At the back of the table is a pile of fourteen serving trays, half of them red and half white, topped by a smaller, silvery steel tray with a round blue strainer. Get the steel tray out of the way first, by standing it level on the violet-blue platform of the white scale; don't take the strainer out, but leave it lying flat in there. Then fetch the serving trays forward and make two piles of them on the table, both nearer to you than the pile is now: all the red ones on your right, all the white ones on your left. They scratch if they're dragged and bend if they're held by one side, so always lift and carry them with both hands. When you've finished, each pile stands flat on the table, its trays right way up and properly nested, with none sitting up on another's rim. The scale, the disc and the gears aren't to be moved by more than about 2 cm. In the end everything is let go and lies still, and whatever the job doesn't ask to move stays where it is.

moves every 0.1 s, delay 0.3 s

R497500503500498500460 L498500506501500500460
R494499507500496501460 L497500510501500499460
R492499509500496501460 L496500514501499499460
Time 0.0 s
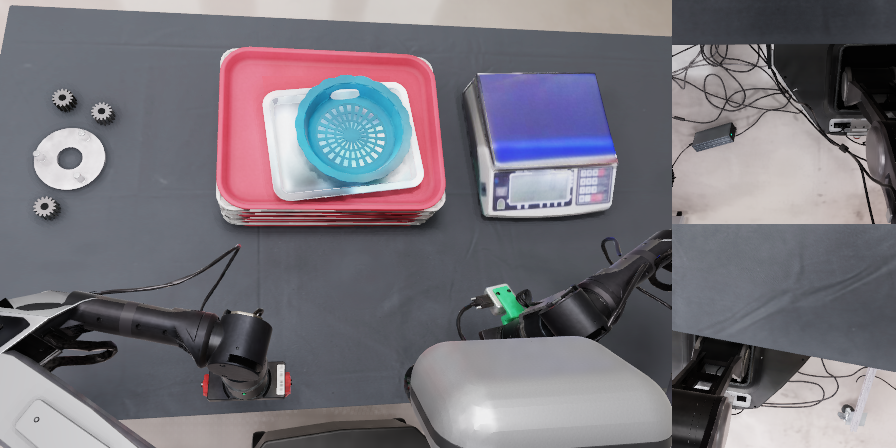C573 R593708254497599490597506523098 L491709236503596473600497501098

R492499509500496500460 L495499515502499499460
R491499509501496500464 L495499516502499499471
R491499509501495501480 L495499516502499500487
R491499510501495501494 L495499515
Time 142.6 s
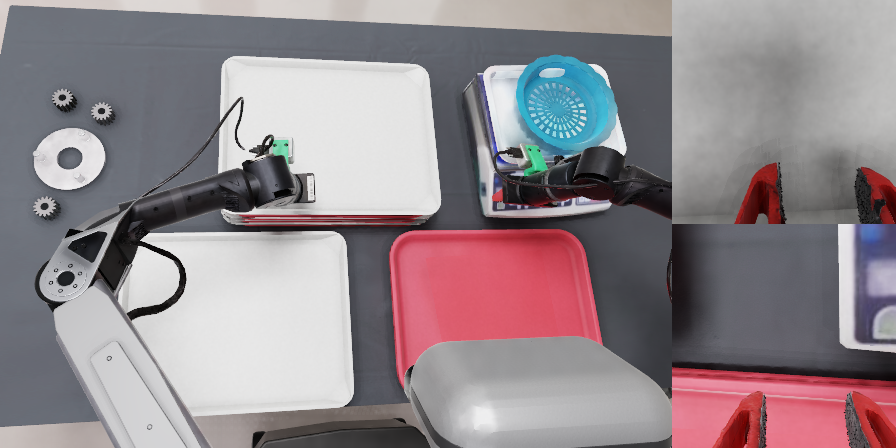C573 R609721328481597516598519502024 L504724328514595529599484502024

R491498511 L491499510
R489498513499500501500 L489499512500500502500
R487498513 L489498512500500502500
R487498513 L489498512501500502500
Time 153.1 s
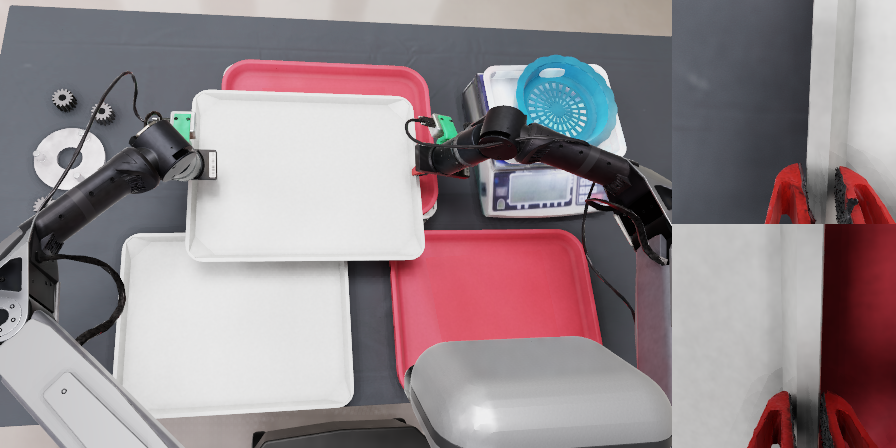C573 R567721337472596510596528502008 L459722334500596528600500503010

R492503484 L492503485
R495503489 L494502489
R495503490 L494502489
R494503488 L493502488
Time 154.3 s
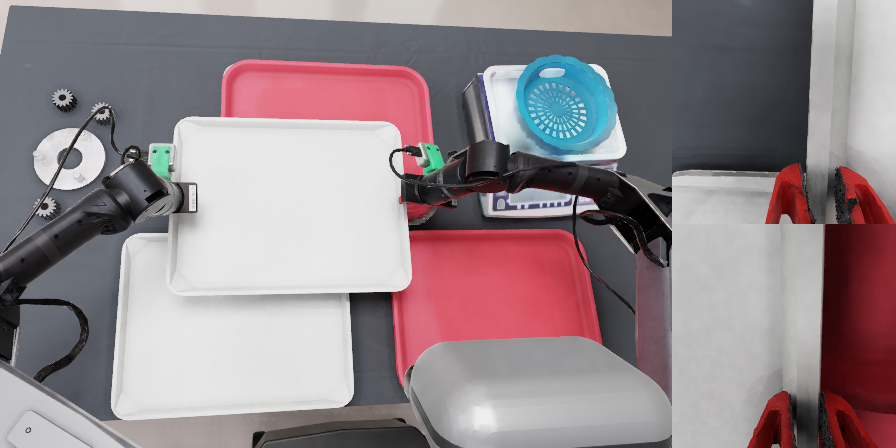C573 R560721323472596509596528502008 L452722320499596527600500503010

R494503489 L493502487
R492503485 L492502485
R492503484 L491503484
R491503484 L491502485
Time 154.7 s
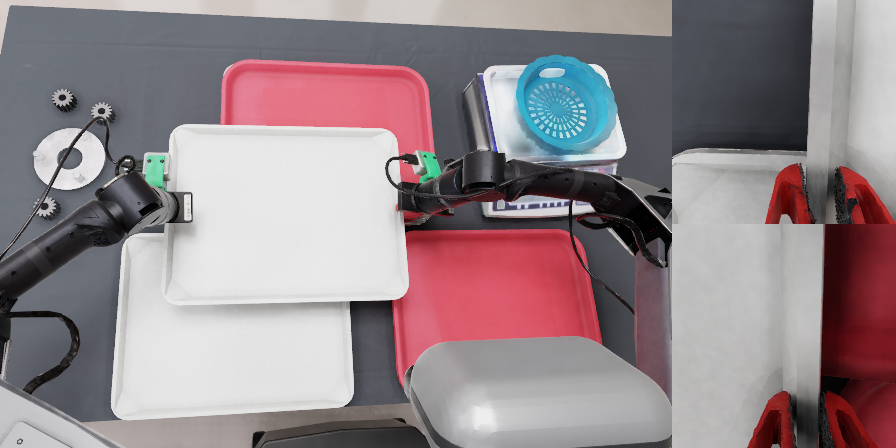C573 R559721319472596509596528502008 L450722316499596528600500504010

R491503484 L491502484
R491503484 L491502484
R492503484 L491503484
R494503489 L493503489
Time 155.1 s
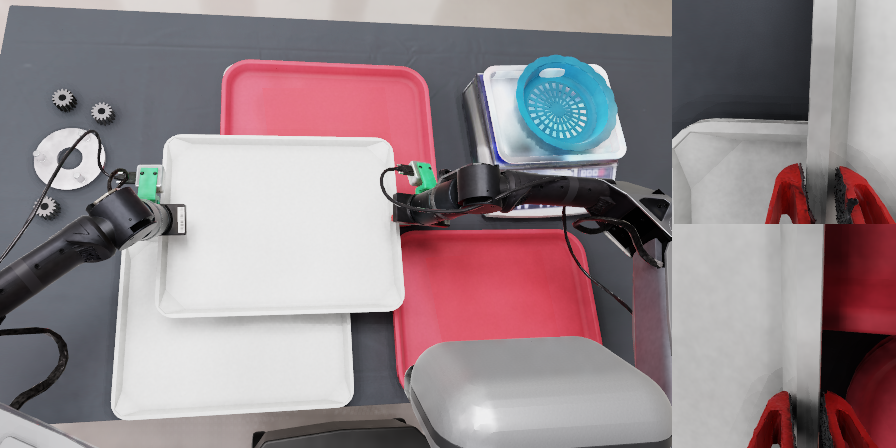C573 R556721314472596509596528502008 L448722310499596528600500504010

R494502489 L493502489
R493502487 L492502488
R492502484 L491502485
R491503484 L490502484
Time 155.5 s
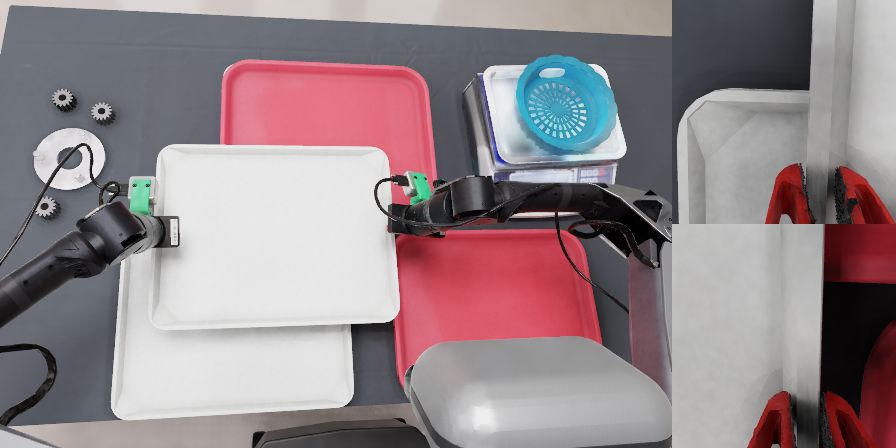C573 R554721309472596509596528502008 L446722305499596528600500504010

R491503484 L490502484
R491503484 L490502484
R492503484 L490502484
R491503484 L490502484
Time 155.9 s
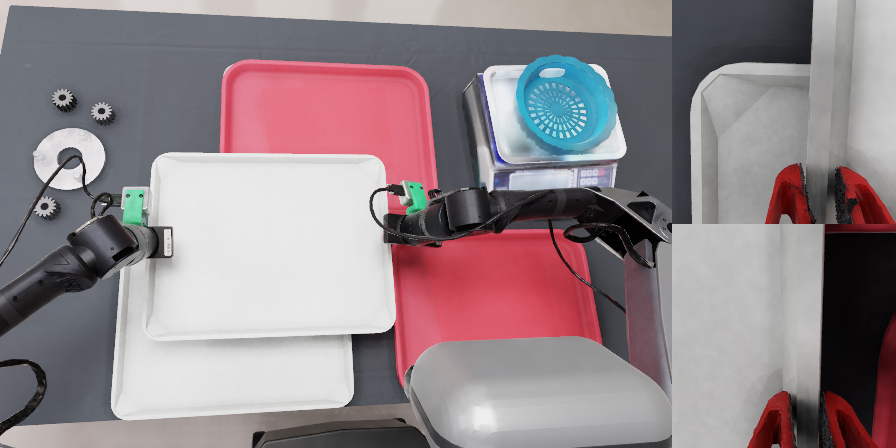C573 R551721304472596509596528502008 L443722300499596528600500504010

R494502489 L493502489
R494502489 L493502489
R494502487 L492501487
R492503484 L491502484
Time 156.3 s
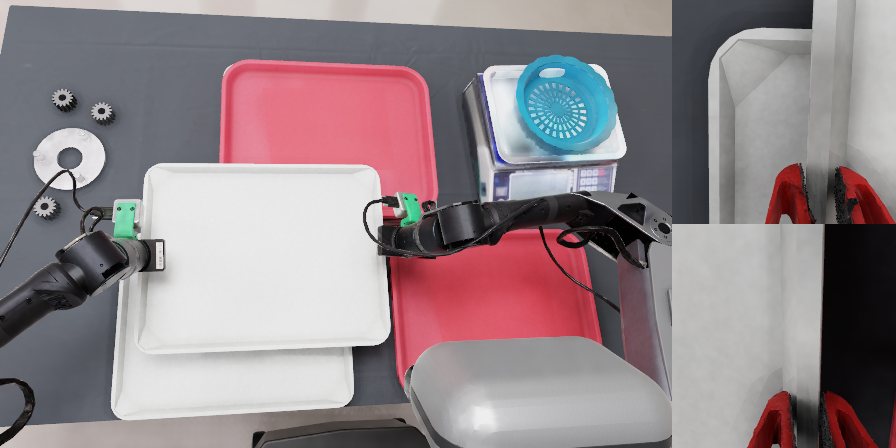C573 R549722299472596509596528502008 L441722295499596527600500504010

R491503484 L490502484
R491503484 L490502484
R491502483 L490502484
R492502483 L490502484
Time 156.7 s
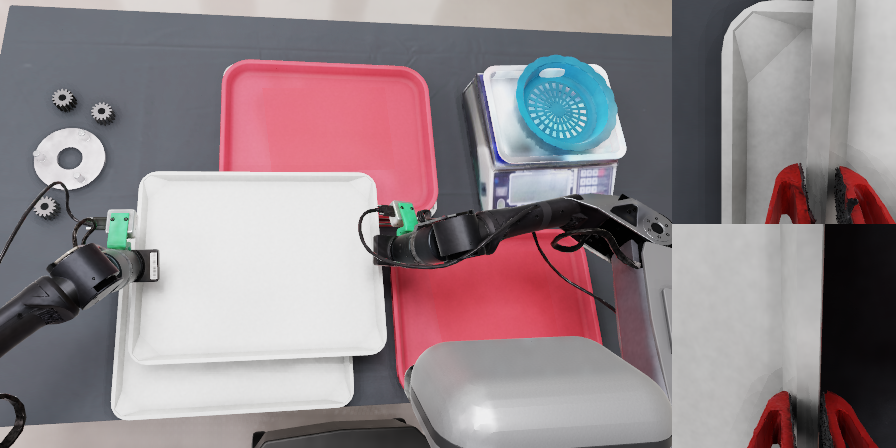C573 R547721295472596509596528502008 L439722291499596528600500504010

R492502484 L490502484
R493503488 L492501487
R493503487 L492502487
R493503486 L491502486
